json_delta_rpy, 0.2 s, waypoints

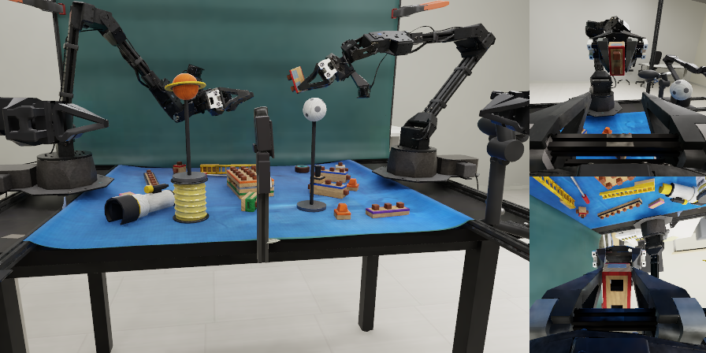R 27 -146 287, 20 81 -56, -95 29 8, 31. L 71 3 270, -26 -92 28, -95 29 8, 56. Camera -979 107 274, 96 -14 -22, -15 -99 0

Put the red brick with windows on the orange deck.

{"right": {"position": {"x": 6.1, "y": 8.4, "z": 5.6}, "rotation": {"roll": 2.4, "pitch": -1.1, "yaw": 0.4}, "grip": 0.35}}
